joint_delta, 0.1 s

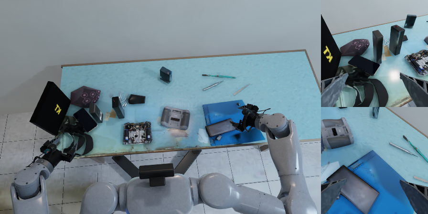R joints 4 22 -8 -106 43 19 55, 345 -411 158, 53 40 -75, 72 -68 15, 82. L joints -3 54 5 -128 -62 25 -43, 260 401 208, 76 -30 -58, -38 -92 -3, 83. Camera -14 -10 1219, 38 -3 -93, -8 -100 -1

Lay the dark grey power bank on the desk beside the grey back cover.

R470425508547404431577500
